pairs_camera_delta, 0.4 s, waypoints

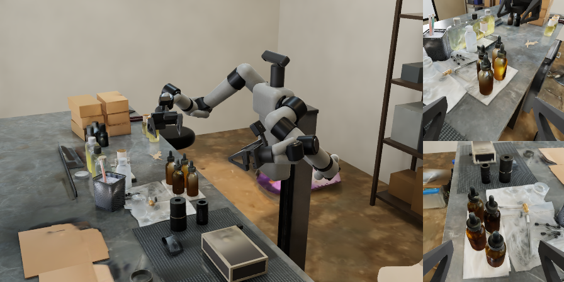R -164 -27 1747, 25 70 -67, -96 10 -25, 89. L 88 46 1533, -83 4 55, 52 -29 80, 89. Base. Camera 758, 0 -94 -34

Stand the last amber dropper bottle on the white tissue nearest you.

done
